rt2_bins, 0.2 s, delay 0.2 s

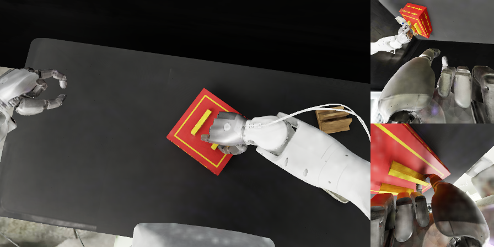R 390 -19 102, -11 9 -99, -47 -88 -2, 12, tips -45 -84 192, -42 -103 193, -26 -77 96, -8 -80 90, 10 -87 79. L 433 391 240, 18 -62 -77, 96 29 0, 16, tips -44 83 191, -43 106 191, -25 79 99, -6 81 93, 14 87 84. Camera 257 46 1030, 19 3 -98, 18 -98 0

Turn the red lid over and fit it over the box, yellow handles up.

0 128 128 126 128 128 128 255 128 128 128 128 128 128 128 128 128 128 128 128 128 128 128 128 128 128 128 128 128 208 128 128 128 128 128 128 128 128 128 128 128 128 128 128 128
